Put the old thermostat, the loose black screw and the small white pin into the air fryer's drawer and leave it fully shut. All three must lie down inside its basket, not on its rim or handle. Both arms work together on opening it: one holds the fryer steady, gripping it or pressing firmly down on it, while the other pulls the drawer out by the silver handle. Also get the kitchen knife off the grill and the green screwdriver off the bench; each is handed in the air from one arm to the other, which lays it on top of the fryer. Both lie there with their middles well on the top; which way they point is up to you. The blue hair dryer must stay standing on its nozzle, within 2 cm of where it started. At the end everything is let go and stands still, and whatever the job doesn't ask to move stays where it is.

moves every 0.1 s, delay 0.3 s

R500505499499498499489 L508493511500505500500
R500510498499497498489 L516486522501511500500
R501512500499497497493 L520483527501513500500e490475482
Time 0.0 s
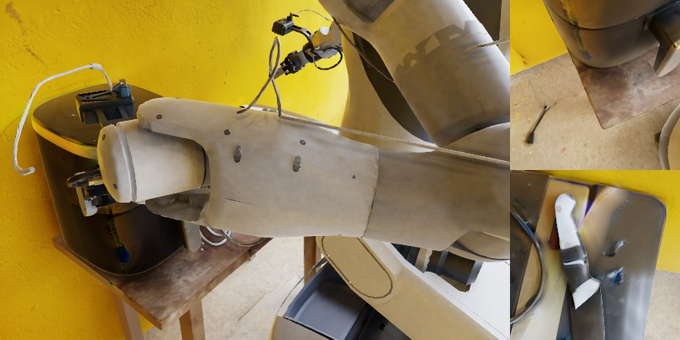C531 R514597546430559540548498588125e618591480 L450586381460559570587502548126e553549322

R500508500 L512491516500508500500e492475483
R500508500499498498489 L514492516499509499500
R500510499499497497489 L518488522500511499500
R501512499499497497493 L520484527501513500500
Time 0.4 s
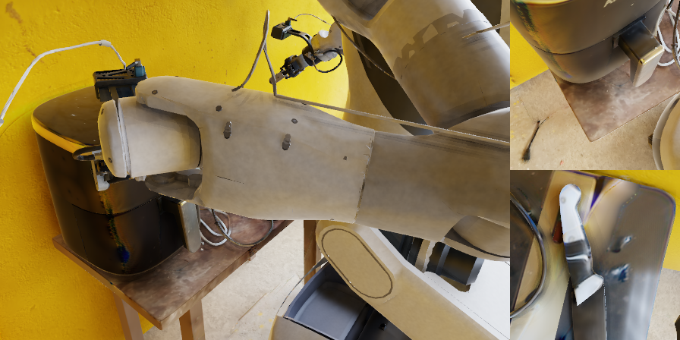C531 R514600545430561536545498589116e618591481 L456581389469557576593502537126e550545319

R500507499 L513490517500508500500e489479489
R500508499499498498489 L512491518500508500491e485477488
R500510498498497497489 L517491524500512500491
R500512498498496497494 L519487529501513500494
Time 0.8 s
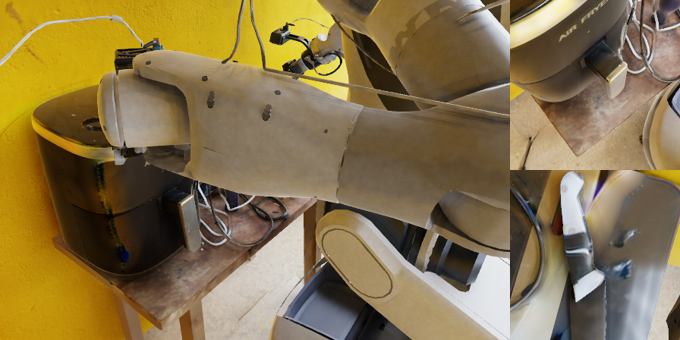C531 R514604544431564533542498591105e619591483 L462575397480556580597501524126e545539315

R499507499499497499500 L512491519501508500500
R500508499499498498489 L510493521500508500479e478489495
R500510499499497498489 L513492529501511500479e468487495
R499512498499496497493 L517492533501514499488
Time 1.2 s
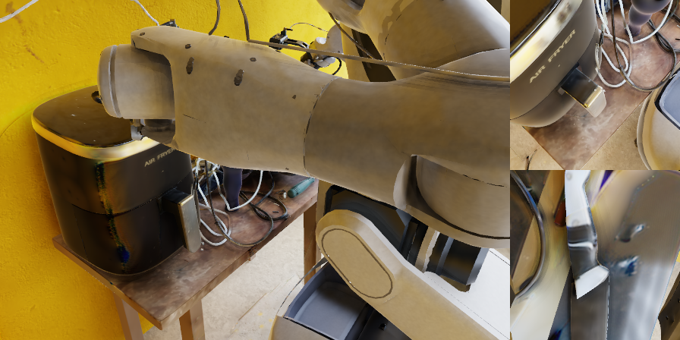C531 R514608544431567528537499593095e619591484 L468571406492556583600500509118e537533311

R500508499499498498500 L511495522500509499500
R499507498499498498489 L510494522500508500477
R499510498499497498489 L513493529501511500477
R499511498499496497494 L515492532501512500486
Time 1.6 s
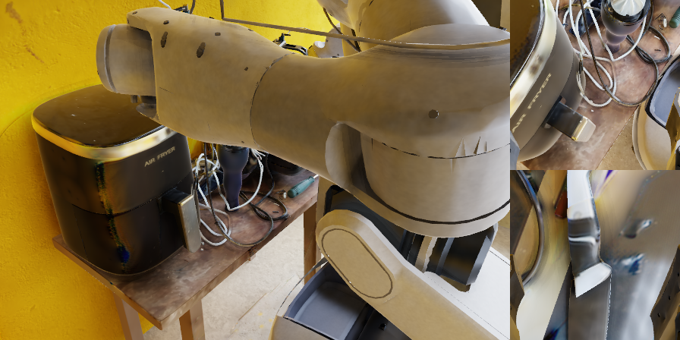C531 R514611543432569525534499594084e619590486 L472568417505555583600500495098e525529311

R500508498499498498500e503498508 L510494522501508500500
R500506499499498499489e504498508 L508495518501507500479e474485505
R500507498499498498489 L507496518501507500479e472482506
R500506499499498498493 L507498515499506500488
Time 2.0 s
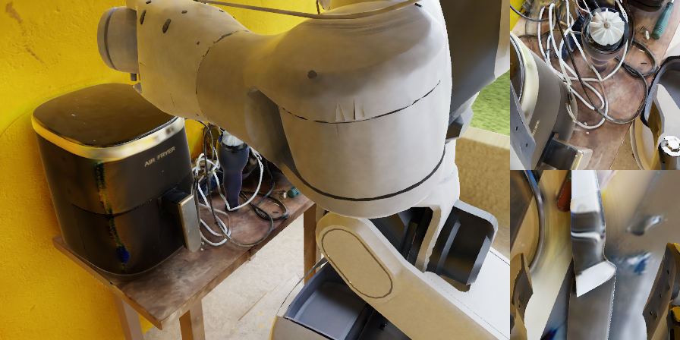C531 R514615542434572522530499595073e619590487 L477566428516554583598500481076e513525312

R499504499 L506499512499505500500
R500504500 L504498510500504500500
R500504499500499499500 L503498508500503500500
R500504499 L502498507
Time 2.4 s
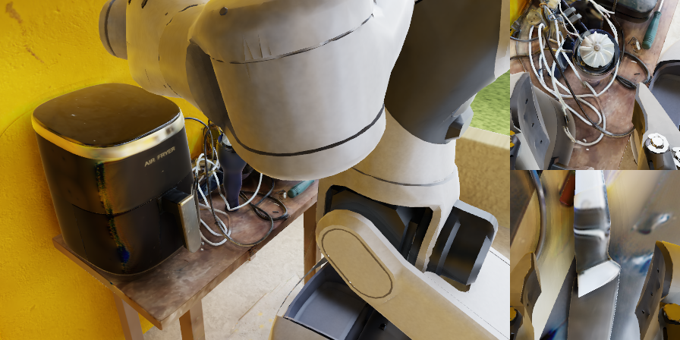C531 R514617542435573519528500596063e619590489 L480564434523554581596500472056e504520314

R500502500 L502499506501502500500
R500502500 L502499505
R500502500500499499500 L502500504500502500500
R500502499e503498506 L502499504
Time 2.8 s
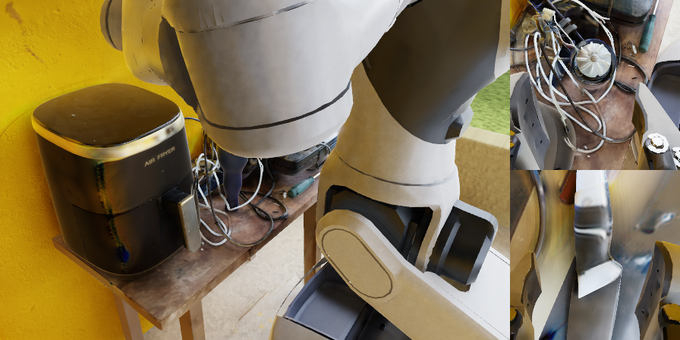C531 R514618542435574518527500596063e619590489 L481563437526553581595500469056e499517316

R500501500e504498506 L501499504500502500500
L501499503
hold
hold
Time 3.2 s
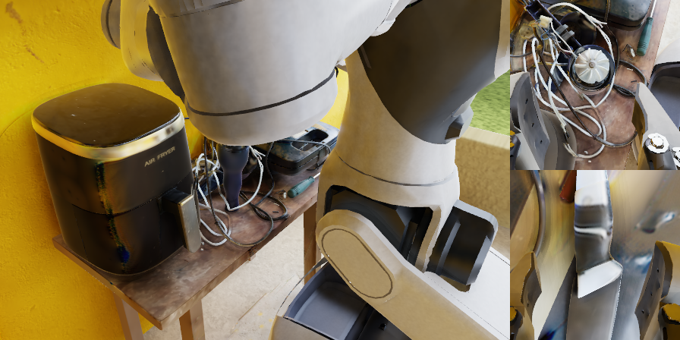C531 R514619542435574518526500597063e619589490 L482563439528553580594500467056e497516317

hold
R499503500500499500495
R499506502500499500495
R499507503
R498506503
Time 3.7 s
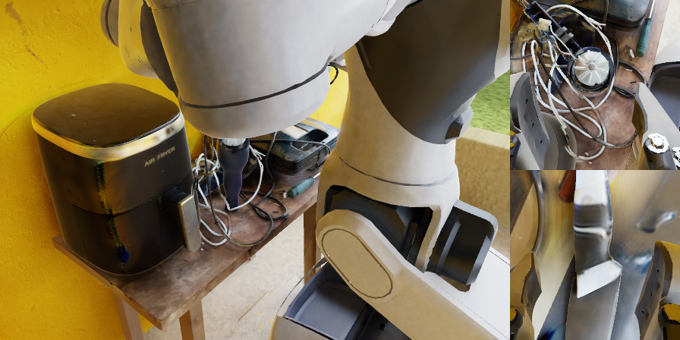C531 R514619542435574517526500597059e620589491 L482563439528553580594500466056e496516318

R498506503
R499506503
R499507503
R498507503500499500500
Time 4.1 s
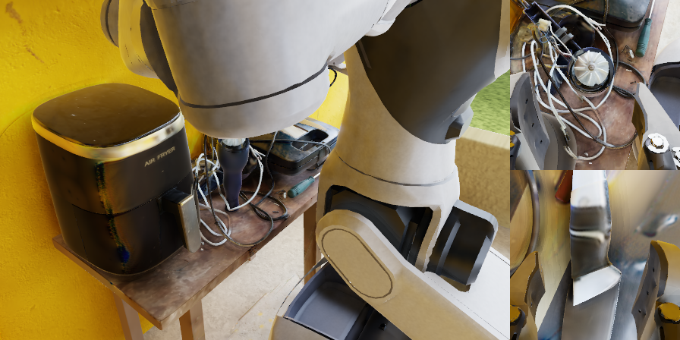C531 R513622543435574517525500597058e619589491 L482563439528553580594500466056e496516318

R498507503
R499506503
R499506503
R499505503
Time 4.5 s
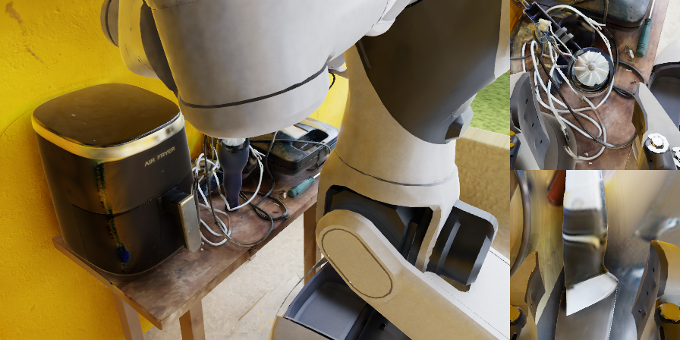C531 R512624544435574516525500597058e619589492 L482563439528553580594500466056e496516318

R500504502
R500504501
R500505500
R501506500
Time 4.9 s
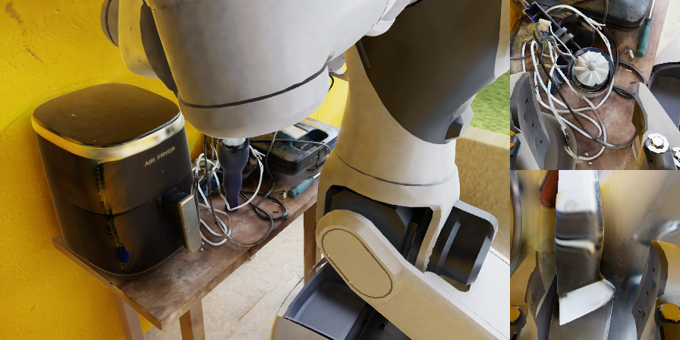C531 R512626544435574516525500597058e618589492 L482563439528553580594500466056e496516318

R501507499
R500500500500500500500
R500500500
hold
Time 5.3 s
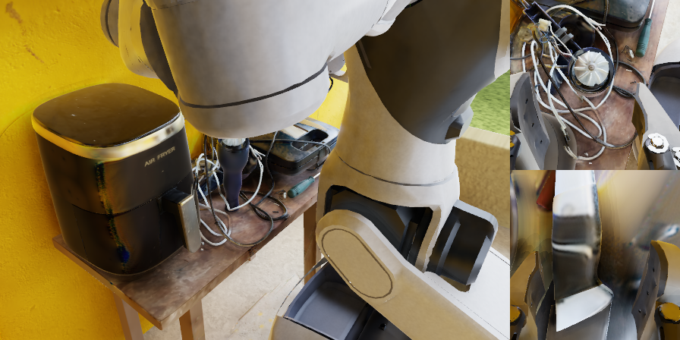C531 R511627545434573517525500597058e618589492 L482563439528553580594500466056e496516318

hold
R500499500500500500482
R500498500500500500482
R500499499500500500460
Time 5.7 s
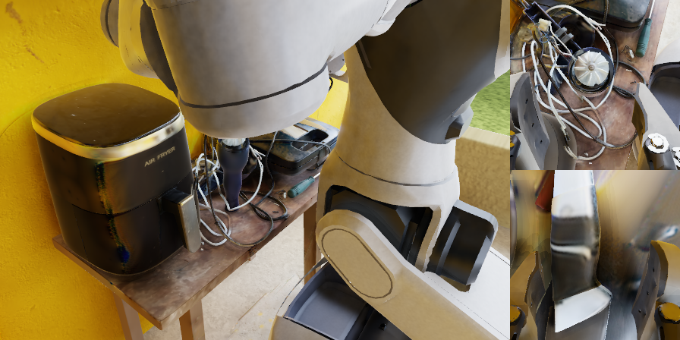C531 R511627545434573517525500597058e618589492 L482563439528553580594500466056e496516318

R500500500500500500460
R500500500500500500462
R500500500500500500462
R500500500500500500463
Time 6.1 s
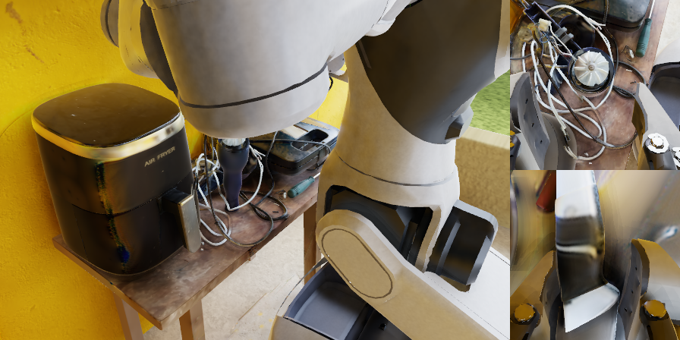C531 R511627545434573517525500597039e618589492 L482563439528553580594500466056e496516318

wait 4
R500490501
R501480503
R499461505
R499451505
R498465504
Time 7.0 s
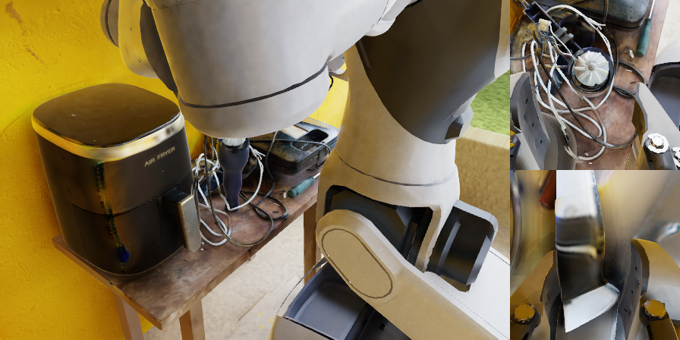C531 R512624544435574516524501597039e618589493 L482563439528553580594500466056e496516318

R498486504
R501498502
R500498502
R500498502
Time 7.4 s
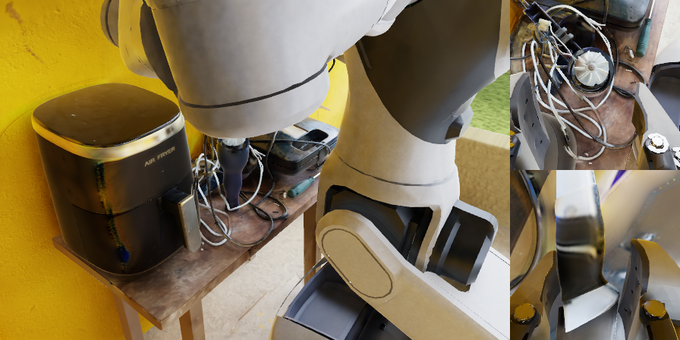C531 R511612545434574516524500597039e616589495 L482563439528553580594500466056e496516318

R500498502
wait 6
R499480494500496500490
R498460487500492500490
R495458481502487502490
R495469475501483502490e509486531
R496476472501481500490e512482537
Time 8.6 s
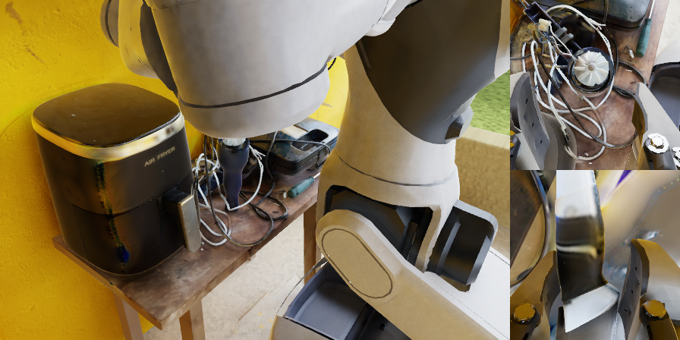C531 R511604542434574512519501598038e616587499 L482563439528553580594500466056e496516318

R497477473502481499490
R495477470501481500490
R494476471501481500490e497482530
R493479470501482500490e497478533
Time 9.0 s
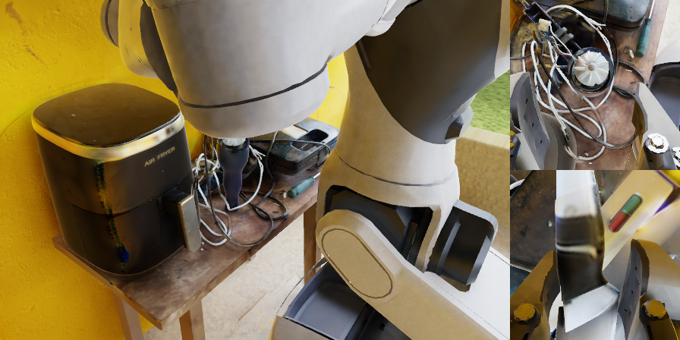C531 R509591529432573492489501599038e616581511 L482563439528553580594500466056e496516318

R493483472502483499490
R495490479501488500490
R493492479500489500490e494486517
R491493470500486500490e490483520
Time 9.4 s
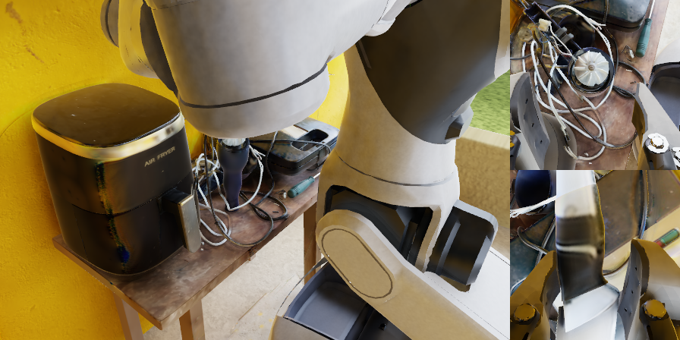C531 R507584518436573477466500594038e614576520 L482563439528553580594500466056e496516318

R492494477501488499490
R492494474500488499490
R489493469500486500490e481487513
R490494472500487501490e486484515
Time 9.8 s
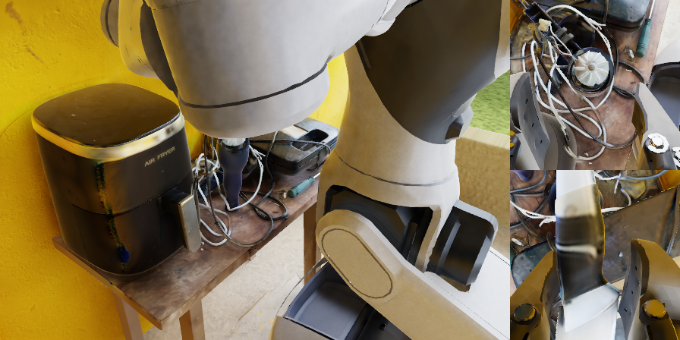C531 R504580507441573465449500586038e609571526 L482563439528553580594500466056e496516318

R492496475501488499490
R490494470501486499490
R490493472500487500490e479487508
R490493472500488500490e480482511
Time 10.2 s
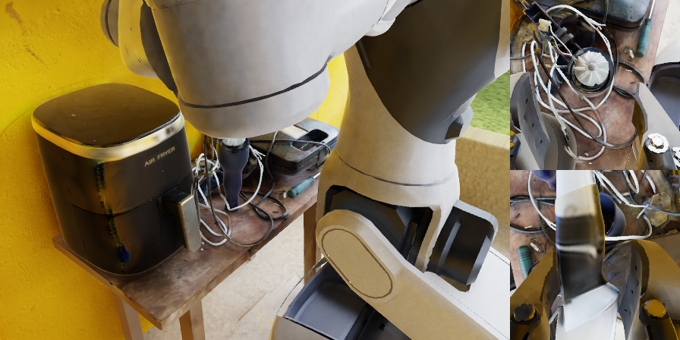C531 R500577496449573455434500575038e601566530 L482563439528553580594500466056e496516318

R490495471501486500490
R491494472500487500490
R491494473500488500490
R490494472500487500490e475480505
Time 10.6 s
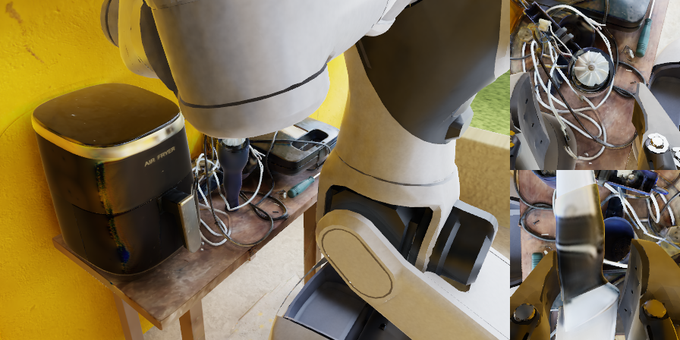C531 R497574485457573447422500562038e593562532 L482563439528553580594500466056e496516318

R491494473500488500490e477476507
R495499488502494499490
R496499488501495499490
R496498486500494500490e488484504
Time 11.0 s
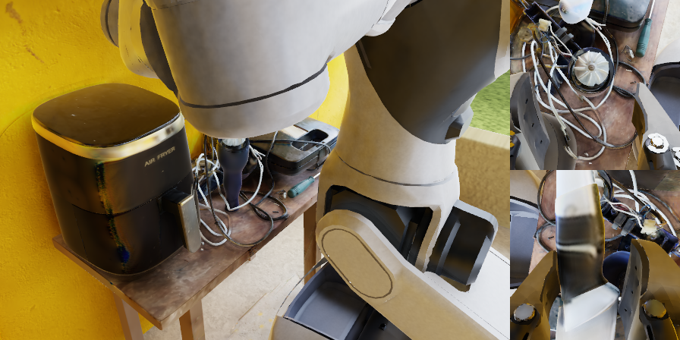C531 R494571474467573440412500548038e583558532 L482563439528553580594500466056e496516318

R496497486500494500490e489480506
R497500492501495499490
R497500492500496500490
R497500492500497500490e494484504
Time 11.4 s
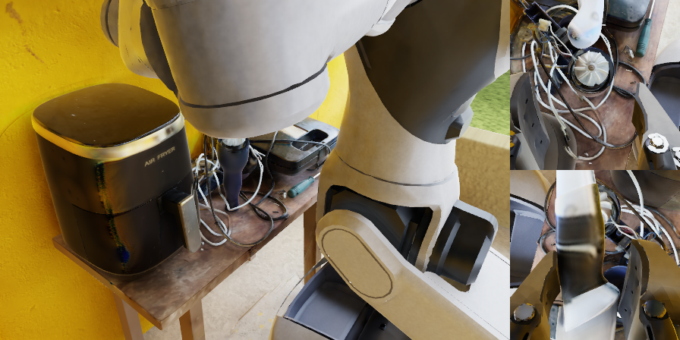C531 R492569469471573438409500541038e578552533 L482563439528553580594500466056e496516318

R497500493500497500490e494479507
R498501497502497499490
R498501495501497499490
R498500494
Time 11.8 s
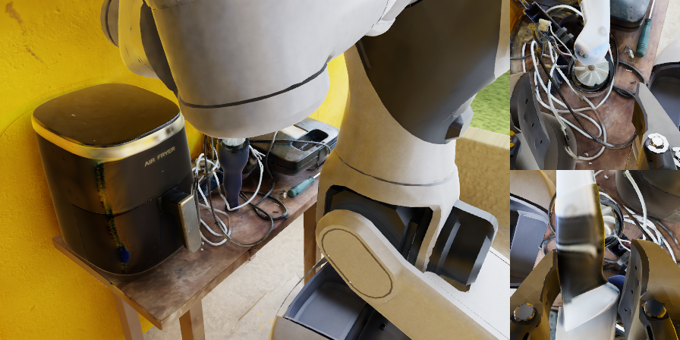C531 R491569465475573436407500536038e575547534 L482563439528553580594500466056e496516318

R499501497e498490503
Re500490504
R500502502
hold
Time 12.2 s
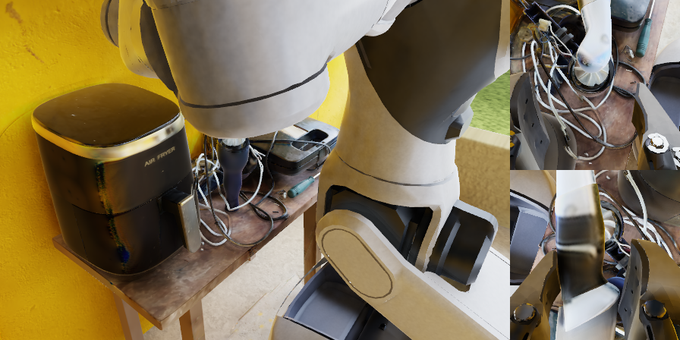C531 R490568464476573436406500534038e574544535 L482563439528553580594500466056e496516318

hold
hold
hold
hold
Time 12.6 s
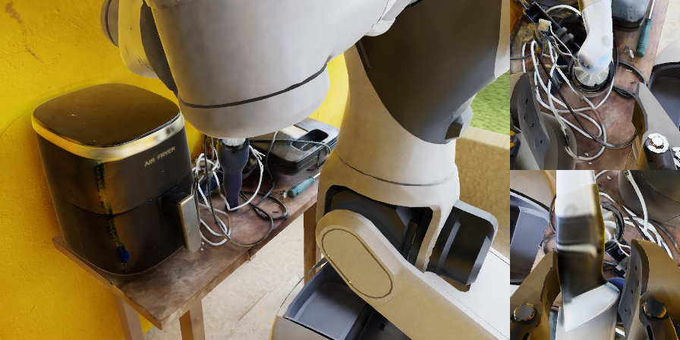C531 R490569464477573436406500534038e574542536 L482563439528553580594500466056e495515319

L504505507500500500495
L508509513500500500495
L511510513
L508507507
L507506505499500499494
L506506506500500499494
L507506506
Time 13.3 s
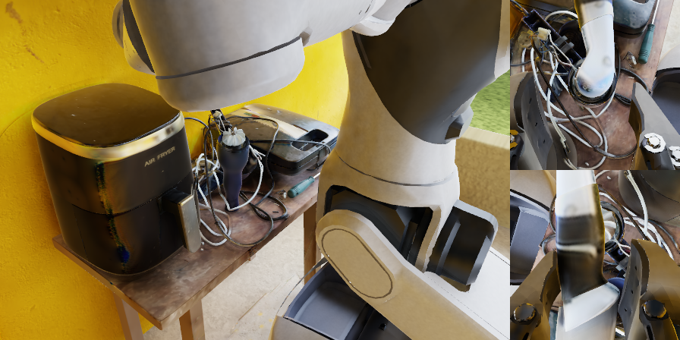C531 R490569464477573436406500534038e574542536 L484566444528553580594501467050e491511321

L505506504
L504505503
L504504503
L504504503
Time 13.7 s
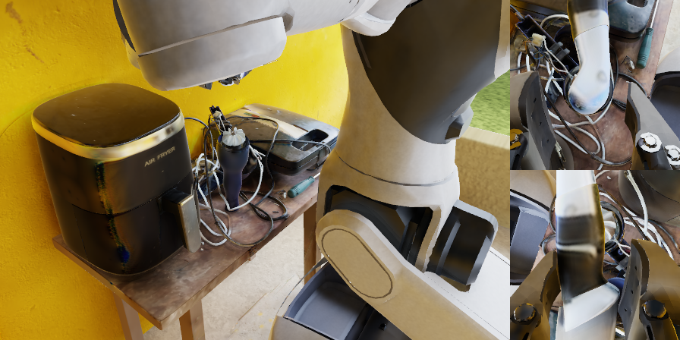C531 R490569464477573436406500534038e574542536 L486567446528552580594500467046e488509323

L504504503
L504504503
L503503502
L503502500499500500460
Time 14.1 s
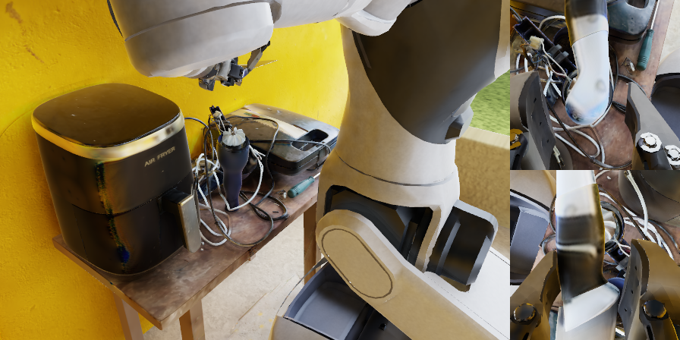C531 R490569464477573436406500534038e574542536 L487569448528552581594500467046e486508325

L502501499499500500460
L501500500500500500468
L502499500500501500474
L502499500500501500474
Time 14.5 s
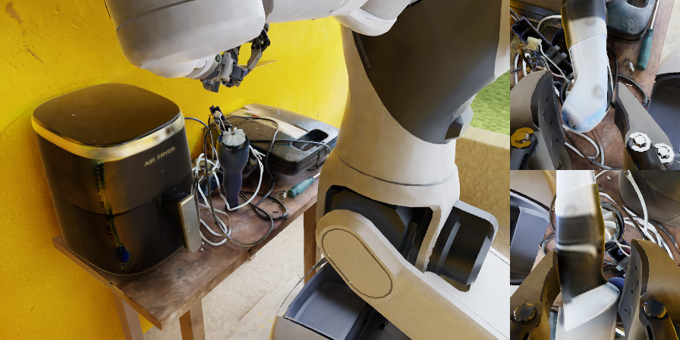C531 R491569464477573436406500534038e574542536 L487569448528553580595500467027e485507326

L502500500500501500474
L502500500
L502499500
L502499500
L502500500
L502500500
L502500500
L502500500
L502500500
L502500500
L502500500
L502500500
L502500500
R500500501500500500524 L502500500
R500500501500500500524 L502500500
R500500501500500500520
hold
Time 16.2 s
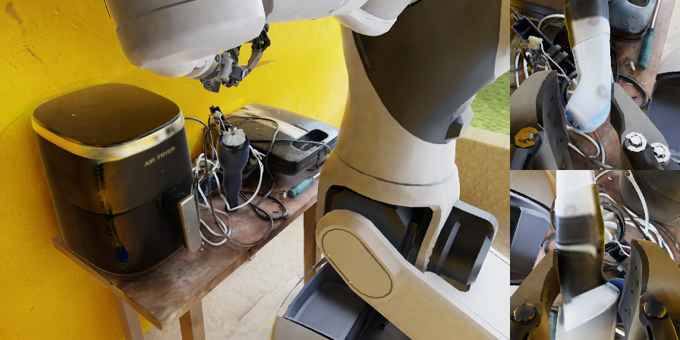C531 R490569464477573436406500534041e574542536 L487569448528553580594500467027e485507326

hold
hold
hold
hold
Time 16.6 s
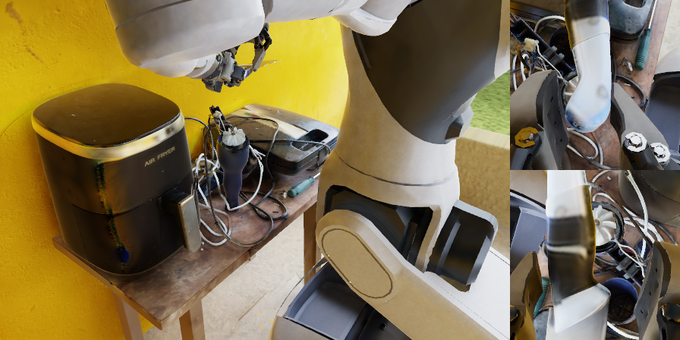C531 R490569464477573436406500534061e574541536 L488569448528553580594500466027e485507326

hold
R502490505
R505481510
R504476514
R505476514e507475510
R516487503502501502492e517481512 L492497492501495500490
R528500494504503503492 L484494484501489500490
R534506487503502502495 L482490483502488500490
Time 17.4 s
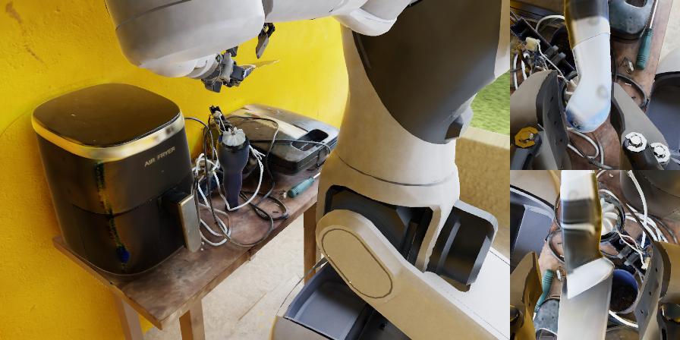C531 R493559469476573436406500535060e579537539 L487569447527553580595500468027e489510323

R531514491504503503500 L482488483503489500490
R528521496505505505500 L480489481502488501490
R526523496504504504500 L482491483502488500490
R521527499504504504500 L483491484502489500490
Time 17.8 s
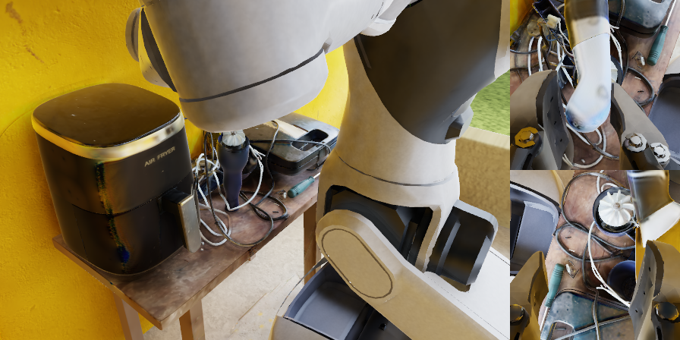C531 R504563467468575442409493541054e588536543 L479567440513552584599501484027e500518316

R517532503505505504500 L482492482501488500490
R517533504504504503500 L483492483501488500490
R516532504504504503500 L483494486502489501490
R516534505504505503500 L482496487502488501490
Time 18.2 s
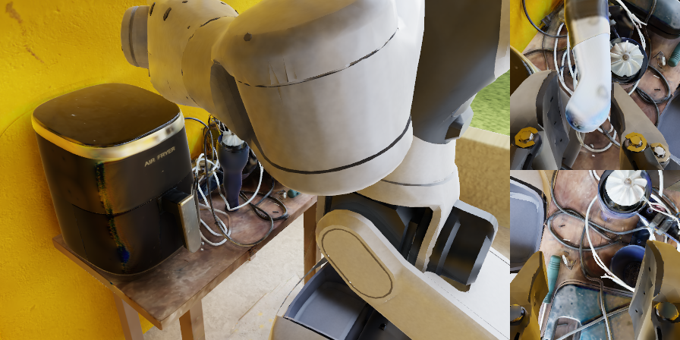C531 R511572468459576450413484546054e599540544 L472564433500551586600501499027e512524312

R516533503504505503500 L483497487501488500490
R517533503504505503500 L484499489501489500490
R518534503504504503500 L483500491502489500490
R518533503504504503500 L484500491502489500490
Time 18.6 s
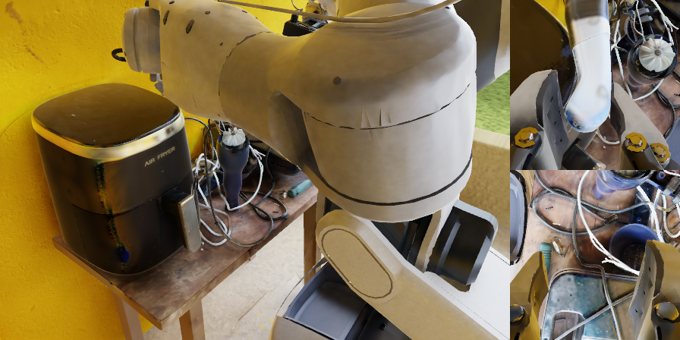C531 R516586472449576460419473552054e611544543 L464563427483549585598502518027e521527311

R518533503503505503495 L484501492501489500490
R519533503503505503495 L484502493501488500490
R520533502503504502500e523507491 L485502494501489500490
R520532502503504502500e522506491 L485502495502490500490
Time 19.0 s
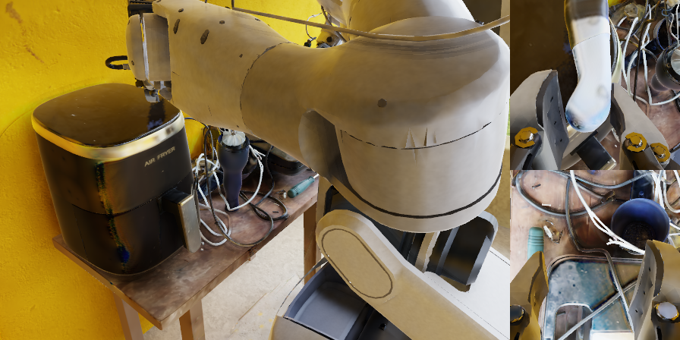C531 R520597475442575469424464555052e620546541 L457563424471548583594501533027e525529310

R520532503503505502500 L484502495502489501490
R521532502503504502500 L484503494502489500490e503510503
R522533503503504502500 L488511498502490500490
R522534504503505502500 L489519500501489500490
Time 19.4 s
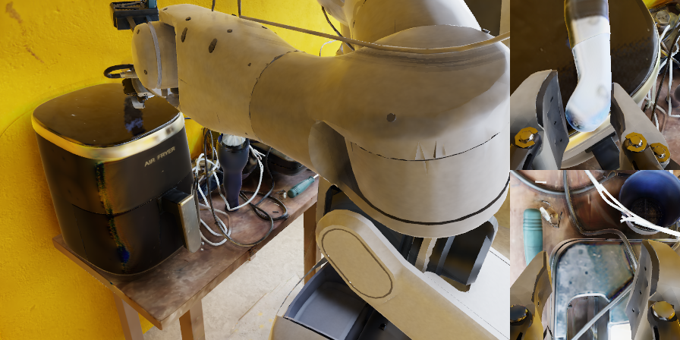C531 R527609478435573478431456558049e629547538 L450565421456546577587501549027e526531311

R522533504503505502500 L492523502501490499490
R520533503503504502495 L496514503501496500490
R519534503503504501495 L498504503
R516532502503503501500 L498499503
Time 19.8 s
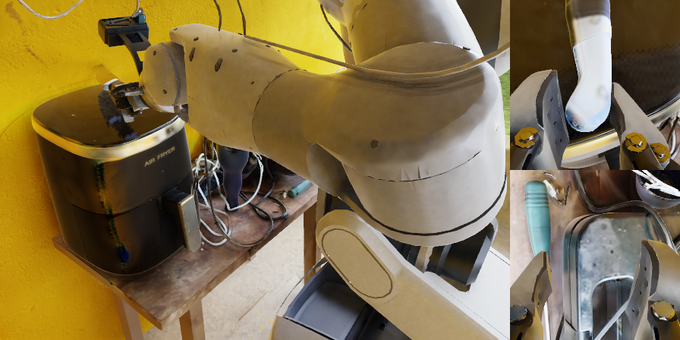C531 R534621481430570487438449559049e634548536 L445573419445546570579500562028e526533312

R510520498 L498498503
R506517497500501500500 L498496502501500501515
R501516497500501501500 L498495502501500501515
R502518497501501501500 L499496502501500501513
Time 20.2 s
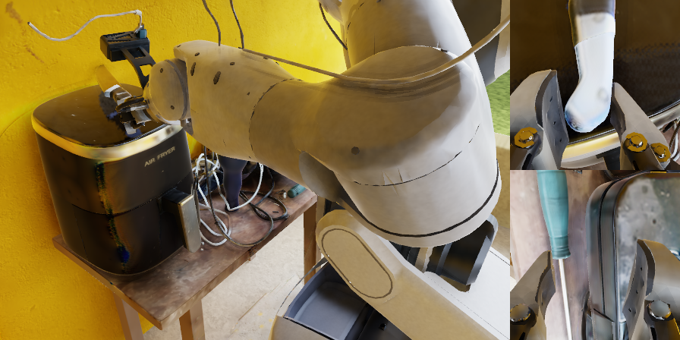C531 R539633483428569494442445560044e635551533 L445575420445546570578500562028e524533312

R501514497 L500498501
R502511497
R501508498
R501507497
